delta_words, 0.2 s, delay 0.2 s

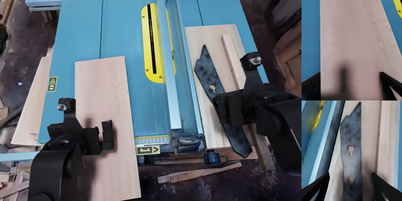R 189 423 187, -15 81 57, 97 1 24, 71. L -161 488 140, 7 74 67, 99 -11 1, 100. Camera 513, -1 92 39, 100 1 0

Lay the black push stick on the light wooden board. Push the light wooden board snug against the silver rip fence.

R right 0 tipaway 0 open 1 L left 10 up 4 near 1 cw 1 tipright 6 close 1
